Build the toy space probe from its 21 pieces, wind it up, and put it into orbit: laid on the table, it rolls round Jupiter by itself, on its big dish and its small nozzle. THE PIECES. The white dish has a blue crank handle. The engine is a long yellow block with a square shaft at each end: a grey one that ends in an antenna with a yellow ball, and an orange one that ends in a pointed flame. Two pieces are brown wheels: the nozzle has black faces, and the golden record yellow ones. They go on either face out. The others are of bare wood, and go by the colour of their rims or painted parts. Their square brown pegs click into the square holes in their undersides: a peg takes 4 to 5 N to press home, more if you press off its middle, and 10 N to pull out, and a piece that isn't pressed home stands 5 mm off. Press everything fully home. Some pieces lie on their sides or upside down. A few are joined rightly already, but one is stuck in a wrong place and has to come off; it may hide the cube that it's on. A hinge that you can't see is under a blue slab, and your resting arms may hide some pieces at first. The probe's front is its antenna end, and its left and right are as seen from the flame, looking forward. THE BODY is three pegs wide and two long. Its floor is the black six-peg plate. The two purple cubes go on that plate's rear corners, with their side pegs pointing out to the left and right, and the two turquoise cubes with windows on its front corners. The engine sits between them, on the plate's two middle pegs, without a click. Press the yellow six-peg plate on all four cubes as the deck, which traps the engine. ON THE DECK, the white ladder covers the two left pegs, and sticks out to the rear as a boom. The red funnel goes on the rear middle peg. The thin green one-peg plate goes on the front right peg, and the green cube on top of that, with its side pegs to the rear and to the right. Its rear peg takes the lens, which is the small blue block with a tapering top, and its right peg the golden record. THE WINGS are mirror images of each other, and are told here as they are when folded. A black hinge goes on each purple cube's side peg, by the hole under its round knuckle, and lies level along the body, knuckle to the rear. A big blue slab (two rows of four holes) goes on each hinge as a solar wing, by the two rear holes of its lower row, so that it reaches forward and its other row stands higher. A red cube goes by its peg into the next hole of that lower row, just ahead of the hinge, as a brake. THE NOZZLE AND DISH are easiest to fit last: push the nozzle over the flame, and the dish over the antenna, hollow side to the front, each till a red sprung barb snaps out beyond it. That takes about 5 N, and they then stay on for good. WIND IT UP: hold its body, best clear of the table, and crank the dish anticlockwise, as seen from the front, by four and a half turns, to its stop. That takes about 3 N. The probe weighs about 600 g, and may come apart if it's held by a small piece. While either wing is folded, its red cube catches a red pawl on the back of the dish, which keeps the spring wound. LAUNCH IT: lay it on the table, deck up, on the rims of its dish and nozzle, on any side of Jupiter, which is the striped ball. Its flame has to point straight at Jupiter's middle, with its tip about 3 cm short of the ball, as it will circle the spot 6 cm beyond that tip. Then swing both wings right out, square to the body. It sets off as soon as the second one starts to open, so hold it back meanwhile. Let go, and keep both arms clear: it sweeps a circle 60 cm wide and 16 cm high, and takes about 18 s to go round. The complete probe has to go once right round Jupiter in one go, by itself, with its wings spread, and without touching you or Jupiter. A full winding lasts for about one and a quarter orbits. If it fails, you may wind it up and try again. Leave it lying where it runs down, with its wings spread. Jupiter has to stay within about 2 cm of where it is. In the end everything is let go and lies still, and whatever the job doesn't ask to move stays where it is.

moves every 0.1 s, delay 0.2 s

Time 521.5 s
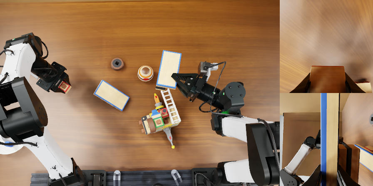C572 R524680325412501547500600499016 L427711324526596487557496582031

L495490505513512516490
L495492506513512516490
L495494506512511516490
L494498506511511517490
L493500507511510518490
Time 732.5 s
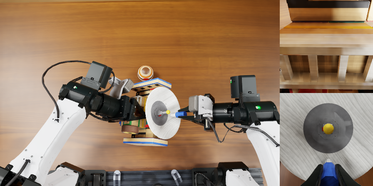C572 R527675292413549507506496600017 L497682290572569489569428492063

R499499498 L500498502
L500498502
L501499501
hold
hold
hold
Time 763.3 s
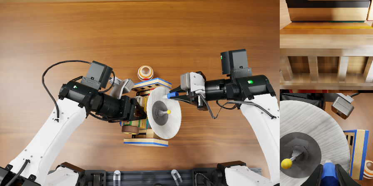C572 R520666304411546502500495600017 L497682290572569489568427492063

R498495500 L499501502
R499495500 L499501502
R499496500
R500497500
R500497500
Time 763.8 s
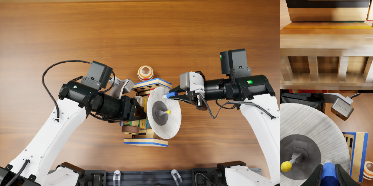C572 R520666304411546502500496600017 L497682290572569489569428492063

R500497500
R500498500
R500498500
hold
hold
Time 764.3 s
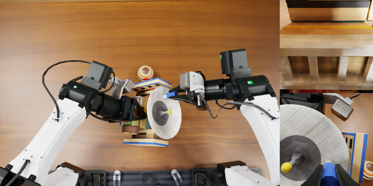C572 R520666304411546502500496600017 L497682290572569489568428492063

R499497500 L499500501500499501490
R497496500
R496496500
R496495500
R496495500
R497496500
R497496500
R497496499
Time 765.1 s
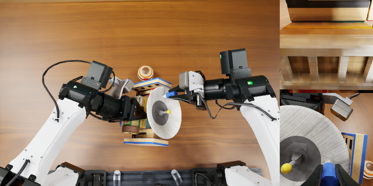C572 R519665304412547503501496600017 L497682290572569489568428492063

R497496499
R497496499
R498496499
R498496499
R498496499
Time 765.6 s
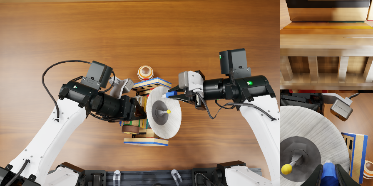C572 R519665305412547503501496600017 L497682290571569489569428492063

R498496499
R499497499
R499497499
R499497499
R499497499
R499498499
R499498499
R499498499
R499498499
R499498499
R499498499
R499498499
R497497498
R496496498 L500501500
R495495498
R495495497
R495495497
R496495497
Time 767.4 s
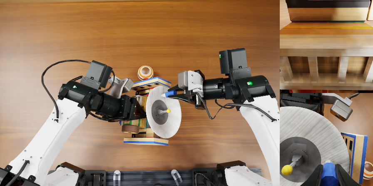C572 R519665305412548504501495600017 L497681290571569490569428492063

R496496497
R496496497
R496496497
R496496497
R496496497
R496496497500498502490
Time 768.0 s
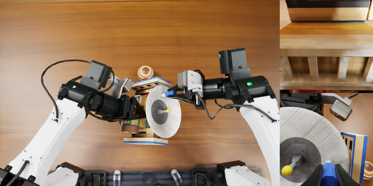C572 R519665305412548504502495600017 L496681291571569490569428492063

R497496497500498502490
R497496497499498502490
R497497497499498503490
R498497497499498503490
R498497497499498503490
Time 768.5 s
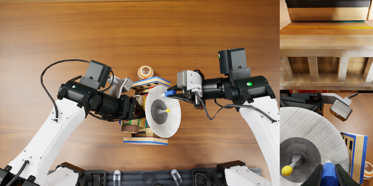C572 R518664305413549504502494600017 L496681291572569490569428491063

R498497497499498503490
R498497497499498503490
R498497497499498503490
R498497497499498503490
R498497497499498503490
R498497497499498503490
R501501499499499503490
R505504500499499503490 L500501499
R508507499498499503490
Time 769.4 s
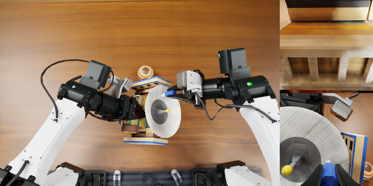C572 R518664305413549504501493600017 L496681291572569490569428491063

R510509500498500503490 L500500500499499500490
R510510501497501502490 L499500501
R510512501497502502490
R511514501496502502490 L499499501
R512516500495502501490 L499499501501499499490
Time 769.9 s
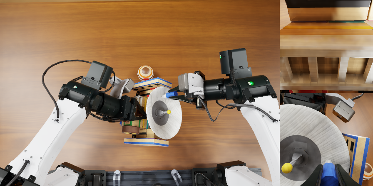C572 R519664304412548503498490599017 L497681290571569489569428491063

R513518500494503501490 L499499502
R512518501494504500490 L499499502
R512519501492504500490 L498498502
R511519500492505500490 L498499501
R511519500492505500490 L498499501
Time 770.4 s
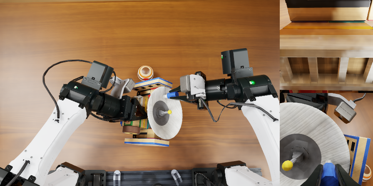C572 R520664304412547502496487599017 L498681290572569489568427491063

R511519500491505499490 L498499501
R511519500491505499490 L498499501
R509517500492504499490 L498499501
R509517500493504499490 L498499501
R506515500494503498490 L498499501
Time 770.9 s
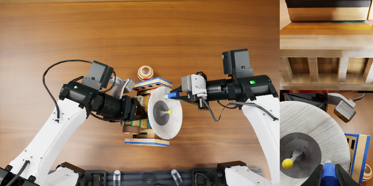C572 R521665304411546502497489599017 L498681290572569489568427491063

R504511500496502497490 L498498501
R502508500497501497490 L499498501
R502507500498501497490 L499497501
R502506500499501497490 L499497501
R502505500 L500498501
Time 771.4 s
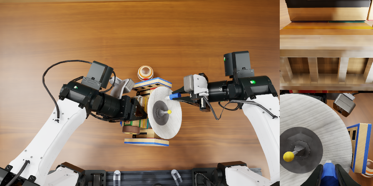C572 R522668304411545502499494600017 L497681290571569489569428492063

R501504500 L501498500
R501503500 L501498500
R501502500 L501498500
L501498499
L502498499
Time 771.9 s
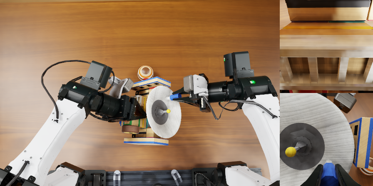C572 R523669304412547502500495600017 L497681290571569490569428492063

L502498499
R500500501501500500523 L502498499
R500500501501500500523 L502498499
R501502502501500499515 L504496498500501497490
R503506503502501495500 L512487495498503491490
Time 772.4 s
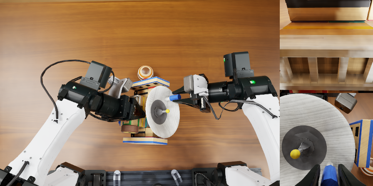C572 R522667303410543501499497600038 L494685292566575493575434493063

R503508503502501495500 L514484494497504488490
R503508503502501495500 L514484494497504488490
R503507502502501495500 L514485494498503489490
R502506502501501496500 L512486495498503491490
R502504501 L510488496499503492490
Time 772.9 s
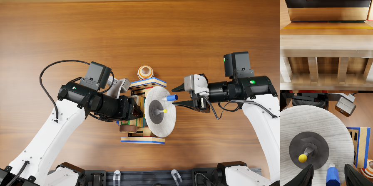C572 R522668303411545501500496600039 L494684291567574492574433493063

R501502501 L507490498499502494490
L505492499500501496490
L503494501
L502496502
L501497502
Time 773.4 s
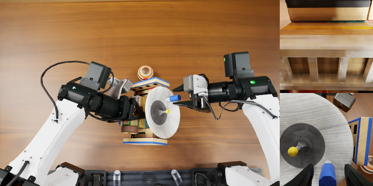C572 R523669303412547502500496600039 L496682290571570490569428493063

L501497502
L501497502
L500498502
hold
hold
hold
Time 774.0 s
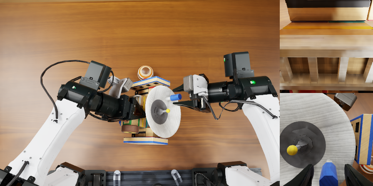C572 R523669303412547502500496600039 L496681291572569491569428493063

R509492503501500502500
R519485505501500504500
R530484507501502500500
R535484511504502496500
R532494509502506491500 L502503504504506503490
R528505507499509487500 L504506507508512506490
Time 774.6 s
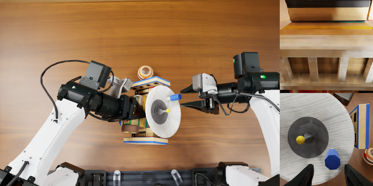C572 R531666302412548502505505600039 L496681291572569491569428493063

R524512504494512485500 L506510510511518509490
R523512502490515484500 L504515510512521511490
R523513501488517485500 L503518510513522511490
R524516501486519485500 L502519510514523511490
R525517501485521486500 L501519509513524511490
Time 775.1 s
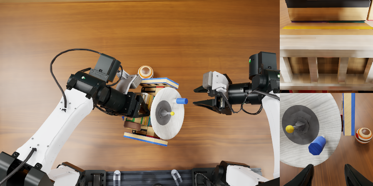C572 R540669304422562511519507598039 L500682294564576485570435472063

R525517501485522486500 L500519508512524511490
R527516502487523487500 L500520509512525511490
R528515502488524488500 L500520509511525511490
R528514502488526489500 L500521508511525511490
R528513502489526489500 L499522507510525511490
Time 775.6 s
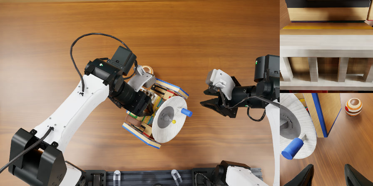C572 R548674305437575519544514589039 L503687298551584480563448443063

R529511502490527490500 L498522506509526511490
R530510502490527490500 L498523506509526511490
R530510502491528491500 L497523506508527511490
R530509502493528491500 L496523506508527512490
R530508501494529492500 L496524505507527512490
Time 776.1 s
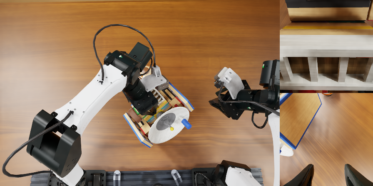C572 R558677306454584529570515570039 L507692301537590476545461420063

R531506501494529492500 L495526505507527512490
R531505500495529493500 L493530504505523511490
R532505500496529493500 L491533503504518510490
R531504500497529494500 L488531501502512509490
R531503500498530494500 L488529500502507508490
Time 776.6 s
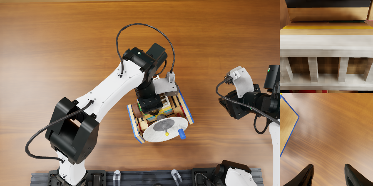C572 R567679307472588538590510543039 L509699303523594474523469408063

R531502499498530495500 L486523497500504508490
R532501498499530495500 L484521493498503509490
R525501498499522496500 L482520489496503510490
R523501498500521497500 L482520489496502510490
R522500498500520497500 L482520490496502510490
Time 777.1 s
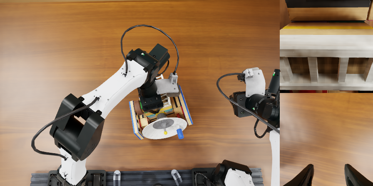C572 R576679307490589545599505513039 L511702305524594478518473405063

R522499498501519497500 L482519490497502510490
R517500498500515497500 L485516492497502508490
R516500498500513497500 L489510495499501506490
R516500498500513497500 L495504497
R517499498501514497500 L498501498
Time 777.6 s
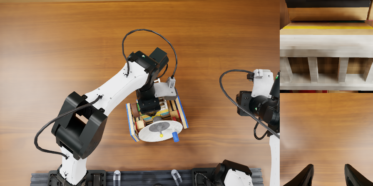C572 R581678307499588548600503496039 L507706303517595475518472406063

R517499498501514497500 L498501498
R517499498501514497500 L498501499
R514500498500511498500 L498501499
R511500498499508498500 L498501499
R509500498499506498500 L498501499
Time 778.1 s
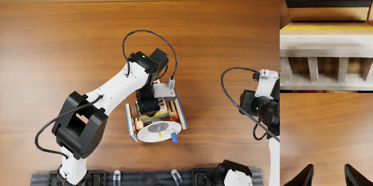C572 R584678307506586550599503484039 L507706303516595475518472406063

R508500498499504498500 L498501499
R508500499499504498500 L498501499
R508500499499504498500 L498500499
R506500499499503498500 L498500499
R504500500
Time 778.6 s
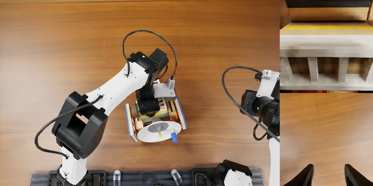C572 R585678306508587549598502481039 L507706303516595475518472406063

R503500500
hold
hold
hold
hold
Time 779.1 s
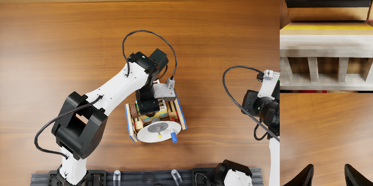C572 R586678306510587549598501479039 L507706303516595475518472406063

hold
hold
L499500499499500500514
L499500500499500500513
L501500501500500500508
L504499506
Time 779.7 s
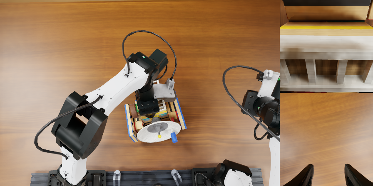C572 R586678306510587548598501479039 L506707301514595473518470406075

L504499506
L503499505
L500485511502499498500
L497472516503498497500
L499471517504498497500
L497465517504497496500
L494459516504497497500
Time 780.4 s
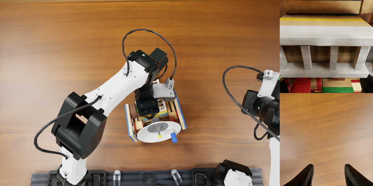C572 R586678306510587548598501479039 L506702303514595473519471406075

L494457516504498497500
L494460512504490498489
L492466507503483500489
L490474499501477504488
L489479495499473505493
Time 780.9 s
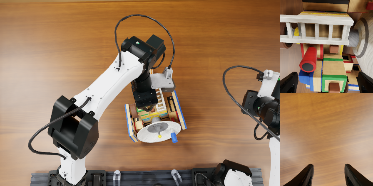C572 R586678306510587548598501479039 L503690305516595474526471408065

L490483493499472506491
L489487491498472506494
R485500505495496502500 L489492489497473507492
R471500510490493504500 L490495488496474507494
R472501509490494504500 L492497491497480506500
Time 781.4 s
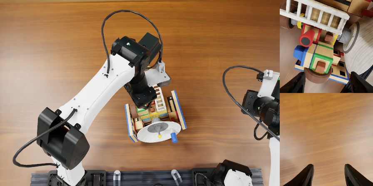C572 R586678306509588547598501479039 L501682302518596480554473420050

R470502508489495503496 L491497492497481505494
R466502506487495502500 L490497491497480505494
R467502507488495502500 L490497492498482504500
R466503504488495500500 L490498492498481504494
R463503501487495499500 L490499491498480505494
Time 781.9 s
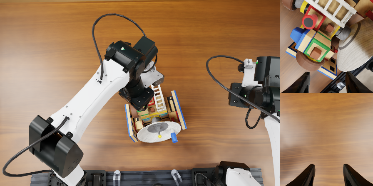C572 R571679310499595531600503493036 L498681299518596480573473437042

R464502501488495498500 L491500493498481505500
R464504499488495497494 L491501494498480504494
R463504497487495495494 L491502493498480504494
R464504496488495494500 L491503493498481504500
R464505494489495493500 L491504493499480504500
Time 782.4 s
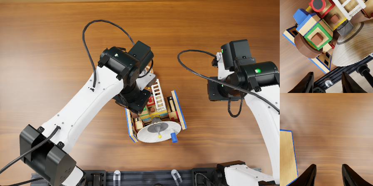C572 R555680310499599512600501504030 L495680295518597481586475455031

R463506491489495491500 L491505494499480504500
R464506490490495491500 L490506493498480504500
R465508488491495489500 L491507493498480504500
R466508485491494488500 L490509493497479504500
R468508485492494488500 L491508493498480504500
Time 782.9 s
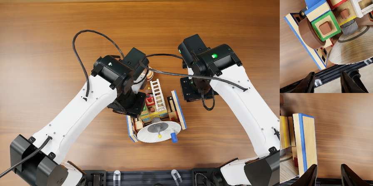C572 R539682307508600496598493517030 L493681292520597484594477476031

R478514488495496490500 L490510492497478504500
R489520490498498492500 L489512491497476504500
R497516492499500494500 L490510493498481504500
R502513492498500495500 L490511493498480504500
R504511493498500495500 L491513493498479504500
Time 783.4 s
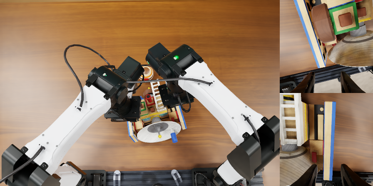C572 R529685303517598490596486524030 L491685288521597486598479501031

R504510493498499495500 L490512493497482504500
R504510493498499495500 L493512495498486503500
R504510493497499495500 L496512498499491503500
R503507495498500496500 L497513498499494503500
R502505497 L497512498499495503500
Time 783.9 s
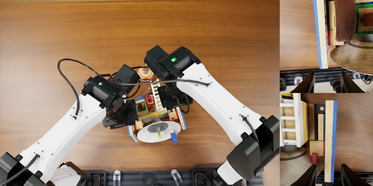C572 R530686302519598490596484525030 L489688286522597488596480519031

R502502498 L497512497499496502500
L497512497499496502500
L497510497500497502500
L497507498
L497504499
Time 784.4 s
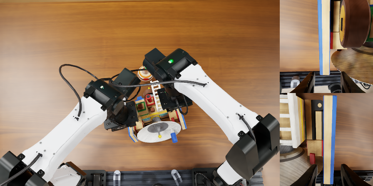C572 R530688301521597489595482524030 L489692285522597488595481523031

L497503500
L497503500
L497503500
L497503500
L498502500
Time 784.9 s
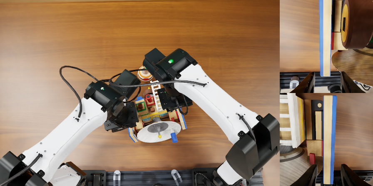C572 R530688301521597489595482524030 L489693285521597488595482524031

hold
hold
hold
hold
R502507499501500500500 L505510497497500498500
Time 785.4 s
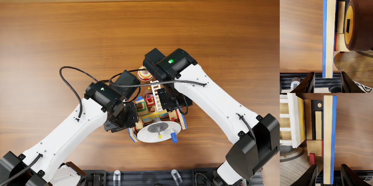C572 R530688301521597489595482524030 L488693285520597489595483524031

R503514498502500501500 L509518494496501497500
R503510498 L507516493495501498500
R504507498503501500500 L507517492494500498500
R503507499504501501500 L507518494495500498500
R503504499503501501500 L506515493495500498500
R505501501503500501500 L505514494495500498500
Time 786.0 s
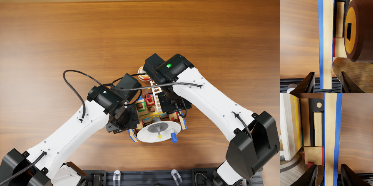C572 R531696300523597488595480524030 L490699285523597489595480524031

R505499504504500502500 L506513495496500498500
R506499504503500502500 L505513495496500498500
R502497502503500502500 L504512494496500499500
R500497502502500501500 L503511495496500500500
R499497502 L503509495496500500500
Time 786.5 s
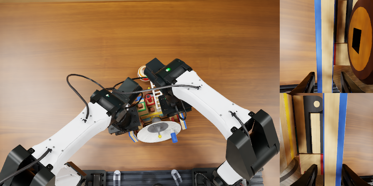C572 R532699299524596487595480524030 L491703284524596490595479524031

R499496502 L501506498498500501500
R500496502 L499502500500500501500
R500496502 L499502501
R500496503
R500496503
R500496502502500501480 L499501500499500501478
R500496502502500501480 L499501500499500501478
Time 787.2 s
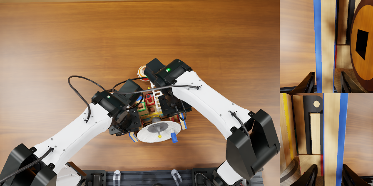C572 R532699299524596487595480524030 L492704284524597490595479524031

R500496502502500501490 L499501500499500500490
R498497500501500502494 L501501501500500500494
R498497500501500502494 L501501500499500500494
R498497500501500502494 L501501500499500500494
R498497500501500502504
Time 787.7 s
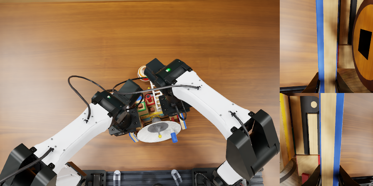C572 R533699299525596488595478524016 L491704284523597489595480524016

R498497500
R498497500
R498497500500500501490
R498498501
R498498501501500501504
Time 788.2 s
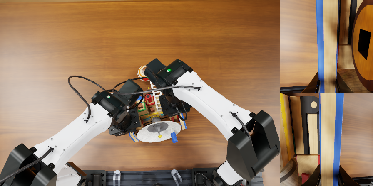C572 R533699299525596489595479524016 L491704284523597489595480524016

R499498501
R499498501
R499498501
hold
hold
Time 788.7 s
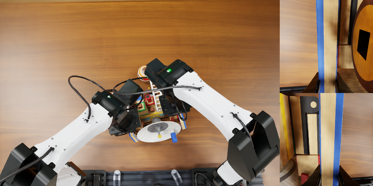C572 R533698299524596489595479524016 L491705284523597489595480524016

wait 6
R501501502499497502500 L497501502501503500490
R503502503498495504500 L495502502502506500490
R507503505496487507500 L489502501503513500504
R511504507494481510500 L484502501504520500500
R514506507493475511500 L481502500505526500490
R514507506492472512500 L480502499505528499490
R512509506492471512500 L478502498504530500504
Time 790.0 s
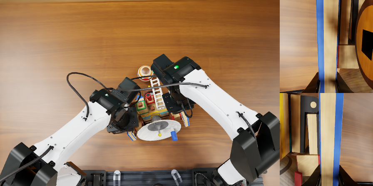C572 R536698302518598489592487537016 L489705286523597490597478511016

R511510506492470513500 L478501497504530500500
R510511506492470513500 L478501498503530500490
R509512506492470513500 L479500499503530499490
R508514507492470513490 L480500501502530499490
R507516508491470513490 L481499503501531500504
